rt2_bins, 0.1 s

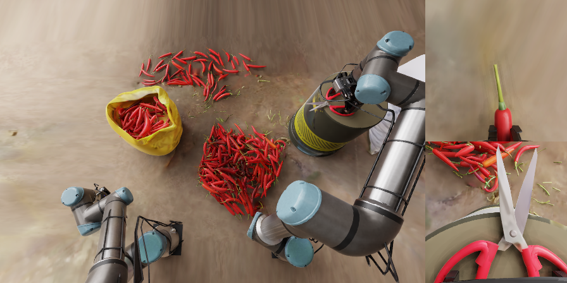R 574 -463 368, 0 0 -100, 96 27 0, 88. L 186 582 41, 0 -1 -100, 90 43 -1, 15. Camera 144 -4 1131, 32 6 -94, 2 -100 -6

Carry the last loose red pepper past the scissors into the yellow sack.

0 128 128 128 128 128 128 0 135 112 141 129 124 118 255
